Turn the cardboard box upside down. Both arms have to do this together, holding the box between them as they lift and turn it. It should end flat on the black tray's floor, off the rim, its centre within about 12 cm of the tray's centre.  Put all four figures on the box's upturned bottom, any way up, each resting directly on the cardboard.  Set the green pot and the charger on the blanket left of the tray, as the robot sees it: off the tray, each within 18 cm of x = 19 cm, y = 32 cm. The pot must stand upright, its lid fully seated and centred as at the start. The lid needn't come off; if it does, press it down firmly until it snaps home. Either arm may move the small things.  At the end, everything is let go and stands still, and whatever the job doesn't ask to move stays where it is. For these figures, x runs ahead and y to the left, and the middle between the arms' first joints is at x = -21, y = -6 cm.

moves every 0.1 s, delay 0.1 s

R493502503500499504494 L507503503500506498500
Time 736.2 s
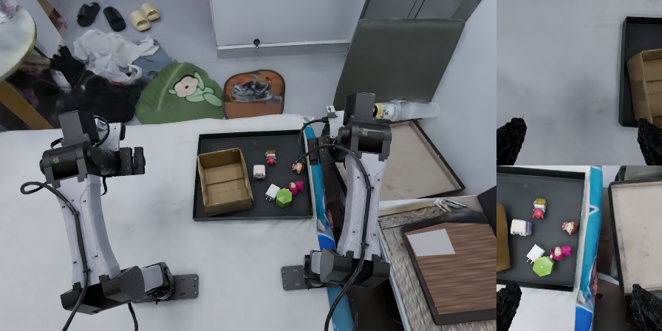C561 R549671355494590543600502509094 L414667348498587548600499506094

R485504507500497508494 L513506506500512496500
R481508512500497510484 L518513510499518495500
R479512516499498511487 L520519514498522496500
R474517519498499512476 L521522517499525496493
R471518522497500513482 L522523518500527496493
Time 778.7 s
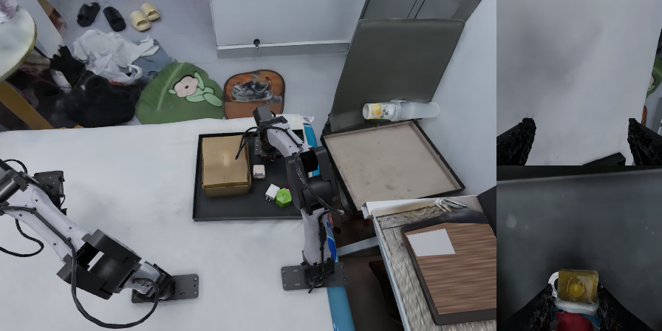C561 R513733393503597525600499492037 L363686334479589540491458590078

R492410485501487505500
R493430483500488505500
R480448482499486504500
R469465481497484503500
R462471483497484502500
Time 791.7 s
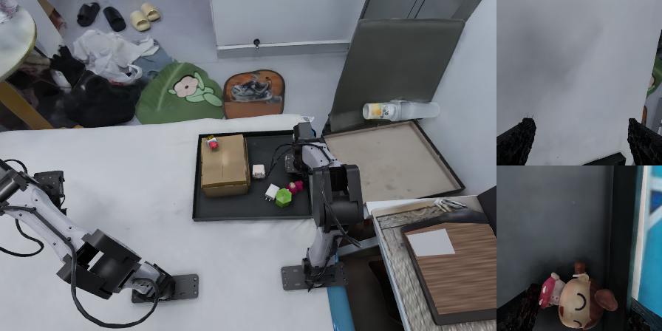C561 R540739377501597523600499496060 L363687334479589540491458590078

R499507499499500500495
R499507499499500500492
R498507499498500500492
R498508499498500500495
R497508499498500500492
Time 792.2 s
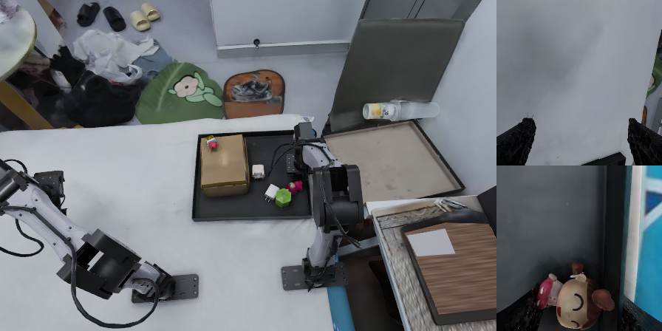C561 R540739377502597524600499495052 L363687334479589540491458590078

R497508499498500501492
R496508499498500501495
R496508499498499501495
R496511498498499501506
R496514498
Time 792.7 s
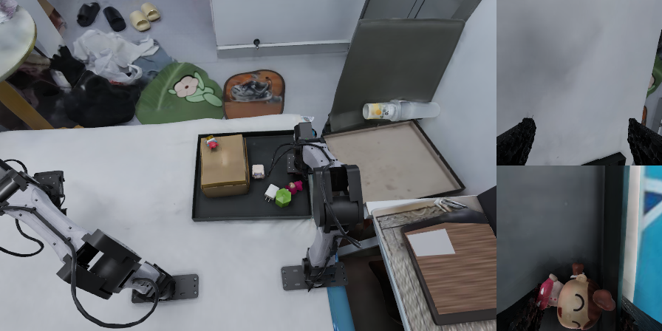C561 R540739377502597524600499495051 L363687334479589540491458590078

R496515498
R496515498
R496515498
R496515498
R496515498
R496515498
R496515498
R496515498
R496515498
R496490499500500501500
R496466500501500501500
R496447499
R496428499
R494419499504492503500
R492417499505485505500
R478428501504478508500
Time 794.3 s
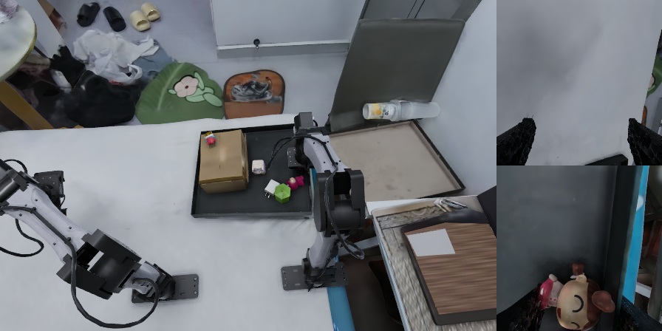C561 R541728376506598520600495499051 L363687334479589540491458590078

R467441500502473507506
R457455500501472506500
R449465500500472507500
R452476499499477508500
R447490493494476508500
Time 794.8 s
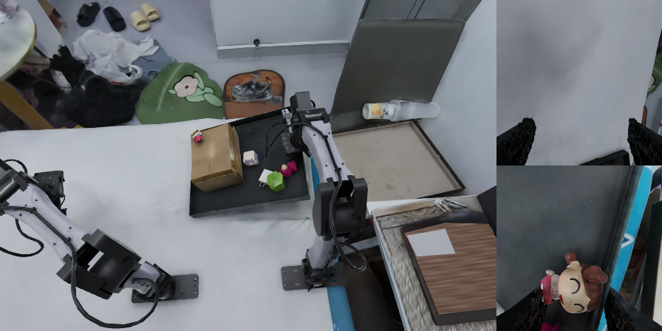C561 R534708381499596528597494524048 L363687334479589540491458590078

R439497489491474509500
R431498491492472510500
R417500492492469514500
R418501492494472518500
R419502493495474522500
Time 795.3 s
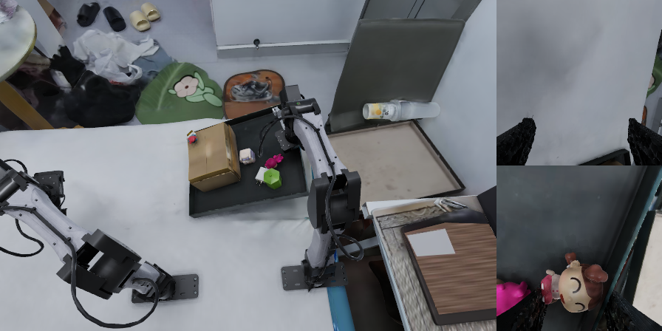C561 R532704382509597523592483536048 L363687334479589540491458590078

R419503493496476525500
R419503493495477527500
R419504493495477527500
R419503493495477527500
R419504493495478527500
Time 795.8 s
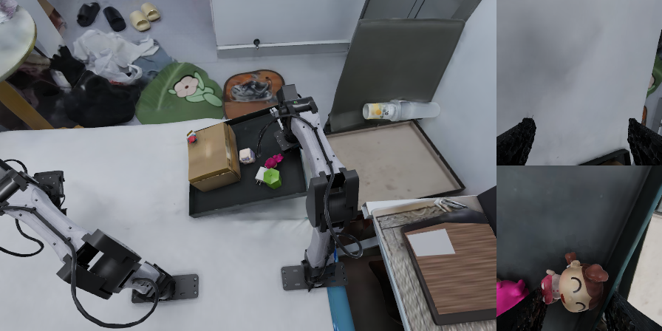C561 R532704382512597522590480538048 L363687334479589540491458590078

R419503493495478527500
R419503493495478527500
R419504493496478527500
R419504493496478527500
R419504494496478527500
R419504494496478527500
R500500500500500500500
hold
R496500500
R494500500
R494500500
R496503500500498503500
R497507500500498504500
R499513501500498506500
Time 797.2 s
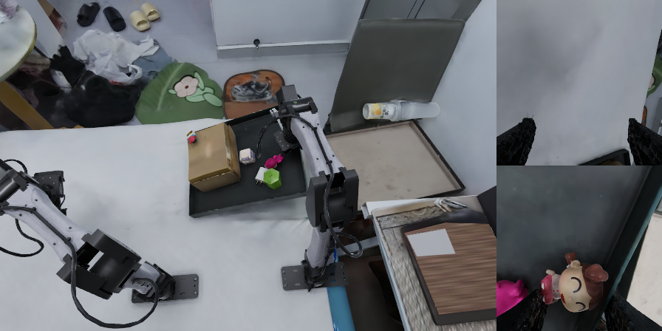C561 R532705382513597522590479538047 L363687334479589540491458590078

R500515500500498509500
R501519500500497512506
R501521500500497514500
R501521497501497516500
R501519494502497516500
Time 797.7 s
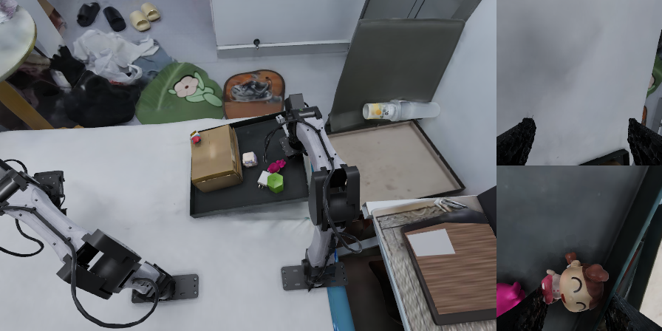C561 R536715382508598520592485536047 L363687334479589540491458590078

R500516490503498516500
R499510488504498515500
R496504490505498515500
R494500492506497514500
R491495496506496512500
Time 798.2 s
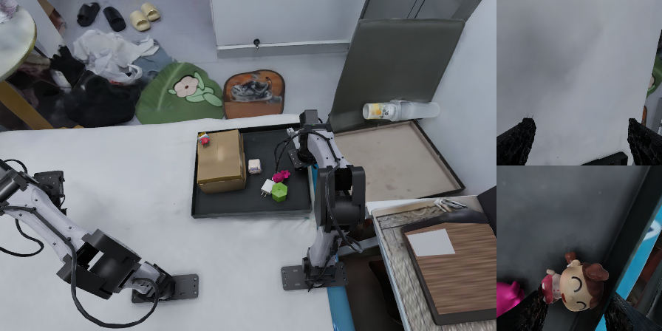C561 R541729377497598517595498532046 L363687334479589540491458590078

R490493497505496512500
R489492499505496511500
R489493497505496511500
R488490498505496510500
R488489499505496510500
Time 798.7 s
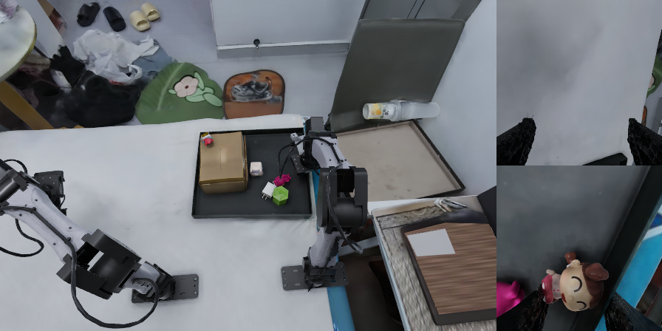C561 R542734375492598519595502531046 L363687334479589540491458590078

R488490498504496510500
R489492497503496511500
R489494496502496511500
R490494498503496510500
R490493499503496508500
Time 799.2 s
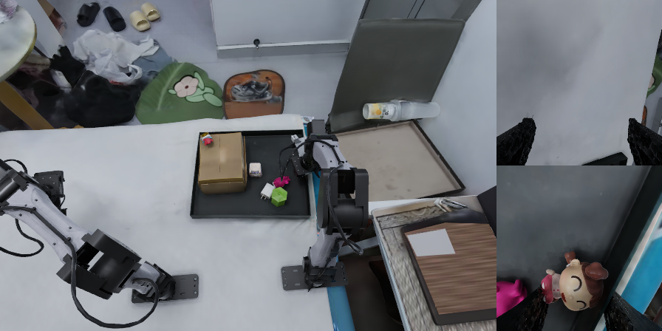C561 R541735374488597519595506532046 L363687334479589540491458590078

R491492499502496507500
R492491499502496507500
R492491499502497507500
R492491499502496507500
R491491499502496506500
R492491499502497506500
R492491499502497506500
R493491498502497506500
R492491498502497506500
R492491499502497506500
R493491498502497506500
R493491499502497506500
R493491499502497506500
R492491498502497506500
R493491499502497506500
R493491498502497506500
R493491498502497506500
R492491498502497506500
R492491498502497506500
R492491499502497506500
R493491499502497506500
R493491499502497506500
R493491498502497506500
R493491498502497506500
R493491498502497506518
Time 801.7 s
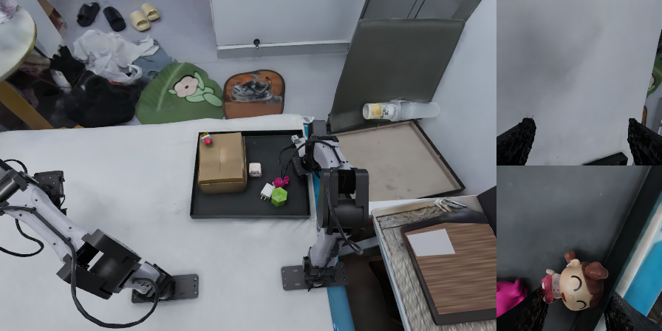C561 R541735374486597520594507532046 L363687334479589540491458590078

R492491498502497506518
R494491499502497505511
R496491499502498504500
R498491499502498503500
R498491499502498503500
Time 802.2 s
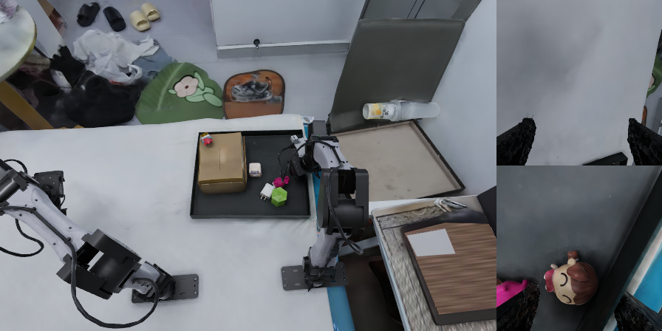C561 R540735374483596520594510533063 L363687334479589540491458590078

R498478497502498503500
R498465495501498503500
R498456495502498503500
R498450497502499502500
R499453496502499502500
R499458494
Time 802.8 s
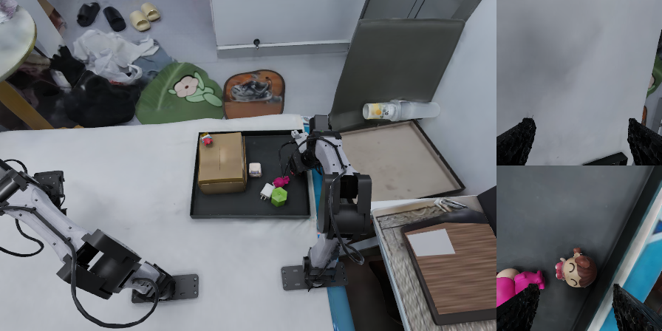C561 R539726375482596522593510534063 L363687334479589540491458590078

R500467492499502502500
R500473492499505502500
R500480496502513501500
R501483502504520500500
R503485503505525499500
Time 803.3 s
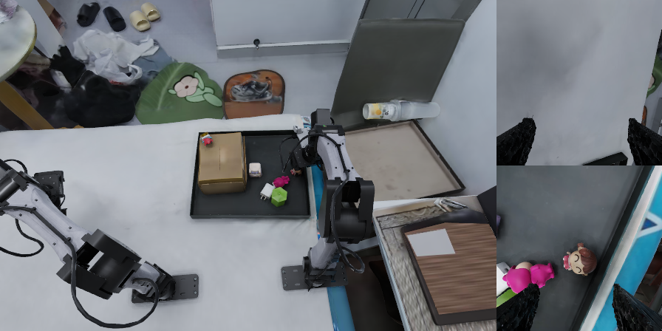C561 R539720374483596523595510529063 L363687334479589540491458590078

R502489501504527499500
R503490502503529498500
R504489503503530498500
R505489504504531498500
R505488503505531498500
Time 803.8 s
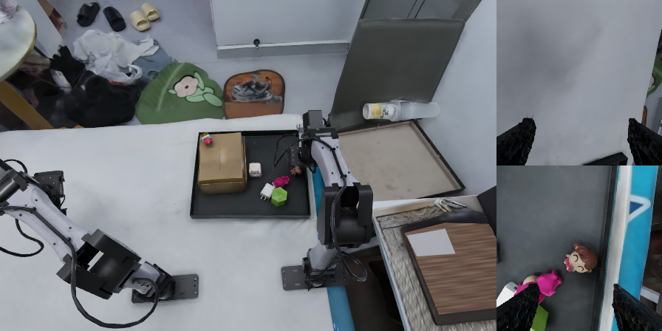C561 R538719374493596526600508500063 L363687334479589540491458590078

R506491499501531496500
R506494495498531496500
R507494495498531495505
R508493497499532495505
R508493499499532495500
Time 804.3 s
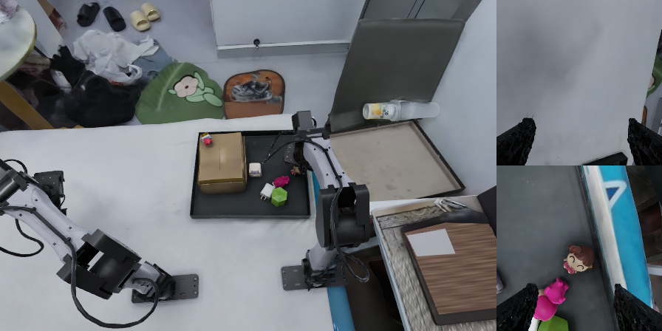C561 R538719374504596527595504471065 L363687334479589540491458590078

R508494499499532495500
R508495498499532495500
R507495497499531494500
R507495496499531494500
R508495496499531494500
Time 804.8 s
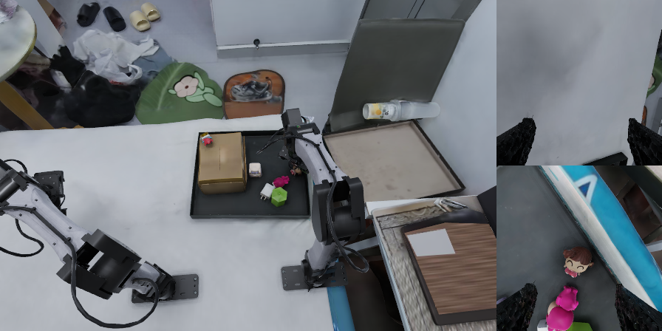C561 R537719375517596523578501438068 L363687334479589540491458590078

R509495495499532493505
R509495495499532493505
R508496494499531493500
R509496492498531493500
R508490497500531494500
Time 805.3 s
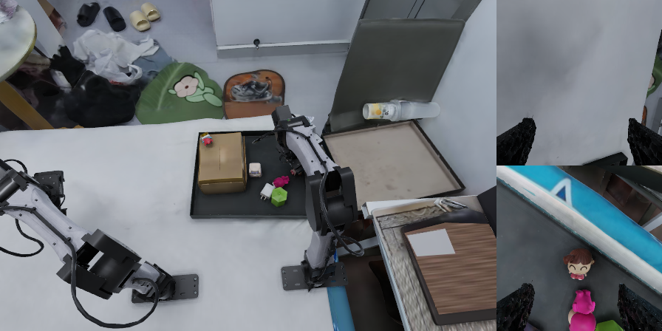C561 R537719376527595517555500417072 L363687334479589540491458590078

R507484503503531494500
R508490495500526494500
R510499485496521493500
R512507477491517492500
R512509478490514492500
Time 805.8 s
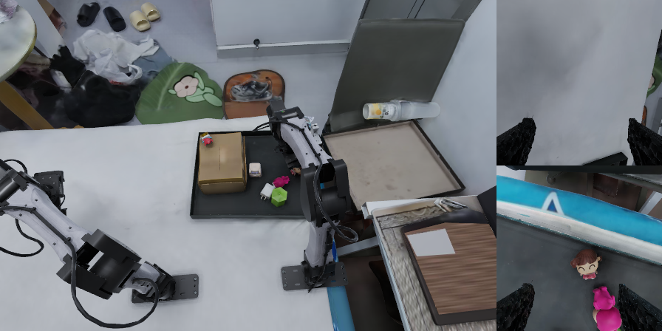C561 R536717378532594512526504404072 L363687334479589540491458590078

R511505481491510493500
R509502487495507494500
R508500492497505495500
R507502495498504495500
R506504497498504496500
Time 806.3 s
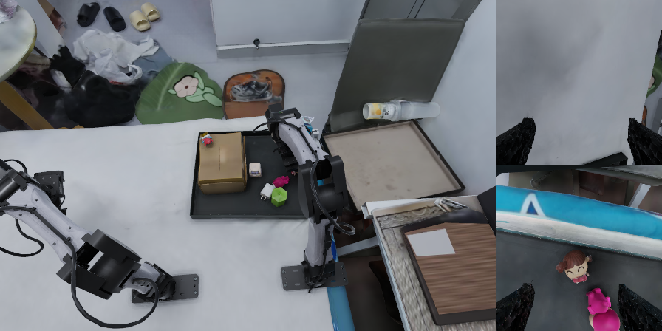C561 R537720375535593505515499401072 L363687334479589540491458590078

R506505499499504496500
R506505498498503496500
R506503497498502496500
R507502496497502496500
R507502495497502496500
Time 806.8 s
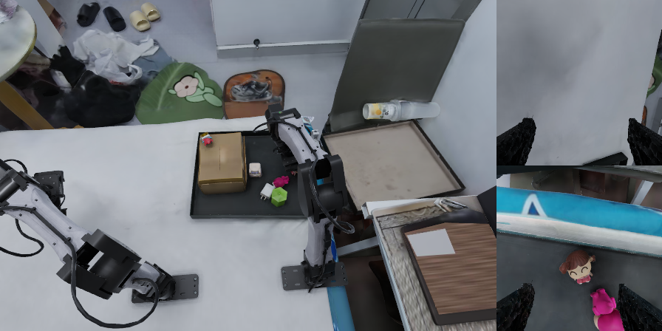C561 R537721376535593505513501401072 L363687334479589540491458590078

R507502495497502495500
R507502495497501496500
R507502495497501496500
R507502495497501495500
R507502494496501495500
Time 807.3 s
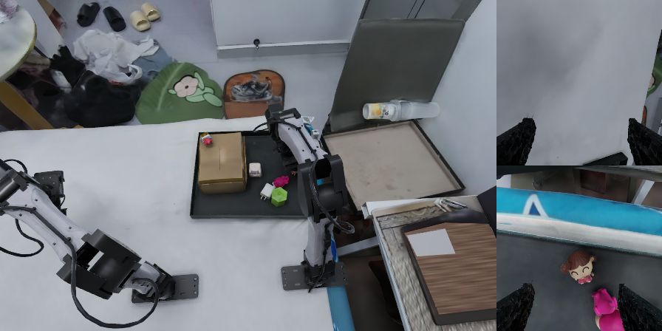C561 R537721376535593506512502401072 L363687334479589540491458590078

R507502494496501495500
R507502494496501496500
R507502494496501496500
R507501494496501496500
R507501494496501496500
R507501494496501496500
R507501494496501496500
R507501494496501496500
R507501494497501496500
R506499494497501496500
R505498494498501497500
R504499494498501498500
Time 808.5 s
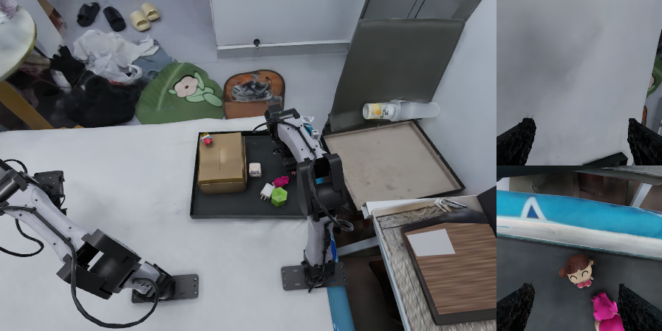C561 R538722376537593505512500401072 L363687334479589540491458590078

R503499494
R503499494
R503499494
R503499494
R502499495
R502499496
R501499497
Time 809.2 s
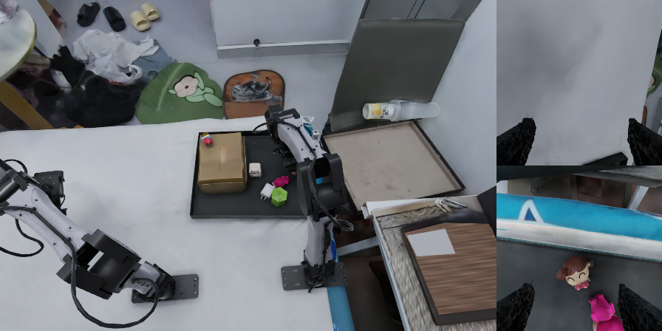C561 R538722376539592504511499401072 L363687334479589540491458590078

R501499498
hold
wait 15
R500508501498500506500
R499516502497500511500
R497526504497500516495
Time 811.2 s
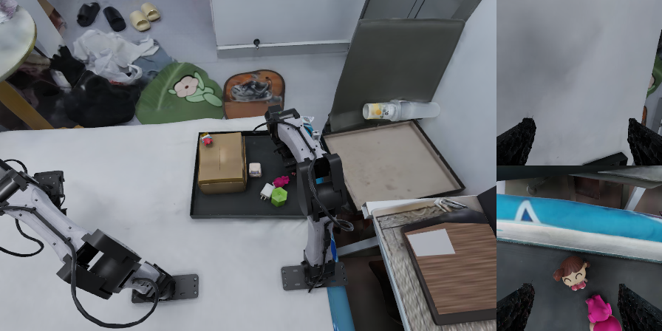C561 R538722375538592502511498401072 L363687334479589540491458590078

R497534507497499519495
R494529510499498516500
R490529511500497512500
R489528511501496508500
R490524509501496506500
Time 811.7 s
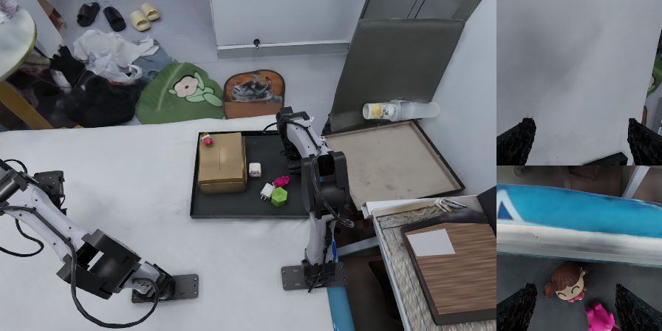C561 R540728374527596498508495400068 L363687334479589540491458590078

R492523509502497504500
R493521510503497502500
R494518509503497501500
R496517509503497500500
R497515509503498498500
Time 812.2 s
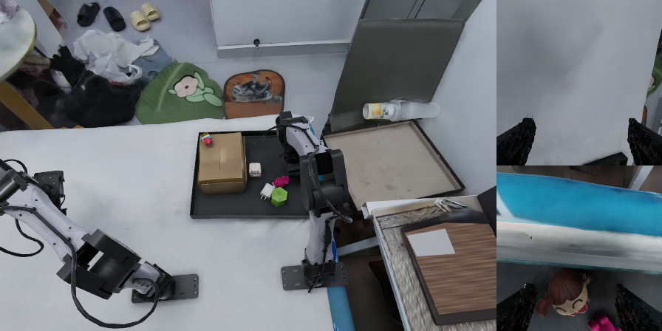C561 R540734375525597498509496400068 L363687334479589540491458590078

R497513509503498498495
R496511508502498499495
R496510507502498500492
R496509507502498500492
R496509506502498500492
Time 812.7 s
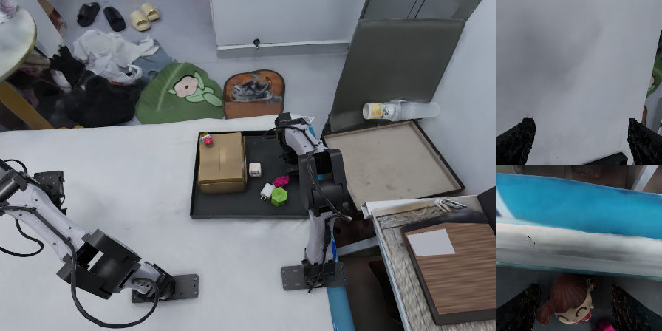C561 R540736375527596499509496400059 L363687334479589540491458590078

R495509506501498500492
R495509506501498501492
R495508506501498501492
R495508506502498501492
R495508506502498501492
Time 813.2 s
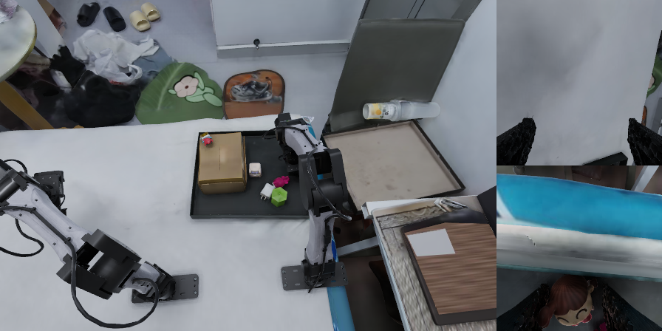C561 R540736375528596499509496400045 L363687334479589540491458590078

R495508506502498501492
R495507506501498501492
R495507506501498501492
R495507505501498501492
R496506505501498501492
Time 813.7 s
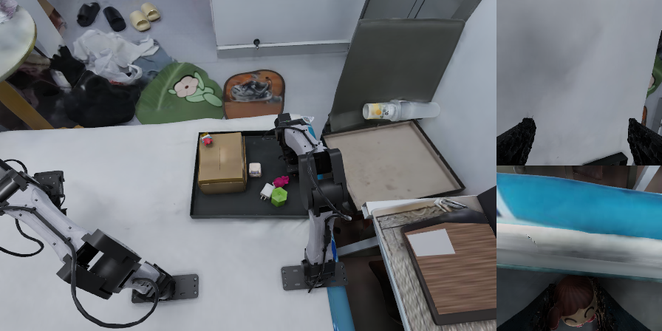C561 R540736376528596500509497400034 L363687334479589540491458590078

R496507505501498501495
R496507505501498501506
R495509505
R496513505
R496516505
R496516505
R496516505
R496515505
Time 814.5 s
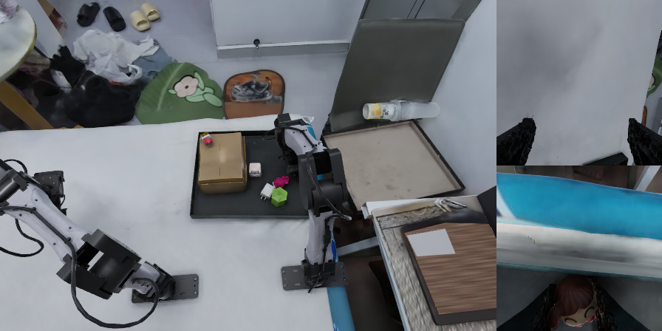C561 R540736376528596500510497401034 L363687334479589540491458590078

R496515505
R495515505
R496515505
R496515505
R496515505
R495515505
R496492503
R496467501
R496448500
R497431499
R497428496501490501500
R498431492500482500500
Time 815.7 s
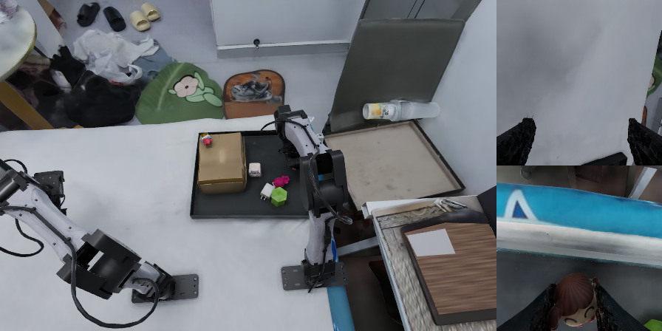C561 R539725378528596501510498401034 L363687334479589540491458590078

R494444491499475499500
R488455494499472498500
R479463499500470498500
R473466504502469498500
R467474509502470499500
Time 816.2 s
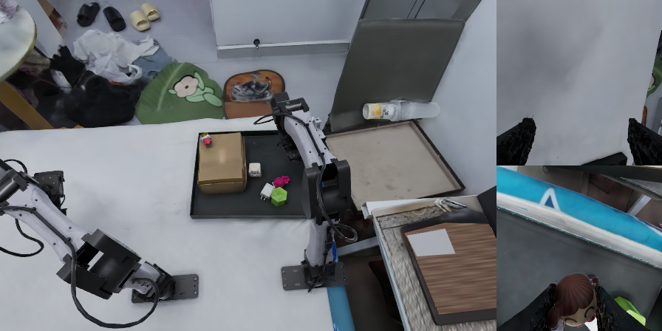C561 R535710377528596507536497407034 L363687334479589540491458590078

R465480512501470499500
R463483518504472499500
R461487522506473499500
R468493522505478499500
R464495525506478500500
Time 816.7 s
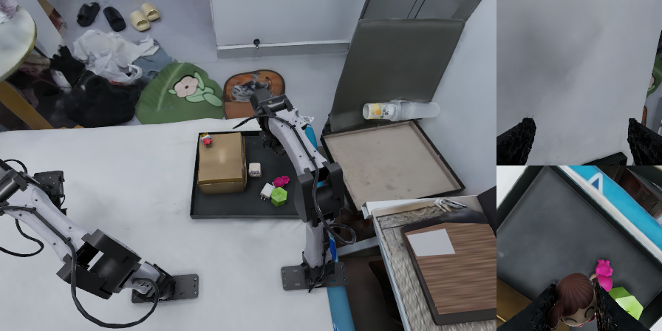C561 R523704380525595518562498422034 L363687334479589540491458590078

R460494528507477500500
R466493525507481501500
R461494523506480503500
R458496521505479504500
R459497519504480505500
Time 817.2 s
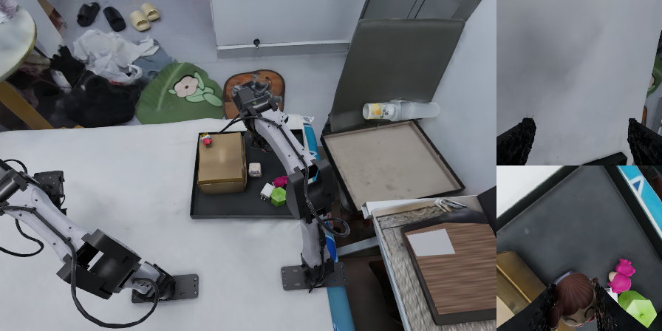C561 R510704384521595525580498440034 L363687334479589540491458590078

R452498518504477505500
R448497520504475505500
R456496519505479505500
R454496520505477505500
R453496519505475504500
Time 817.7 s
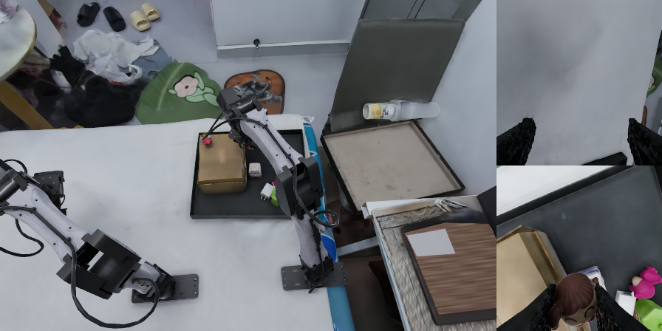C561 R497705388514594529592498461034 L363687334479589540491458590078

R449495522506472505500
R447496520505471504500
R454481515508470506500
R460466512511470508500
R473483509508478506500
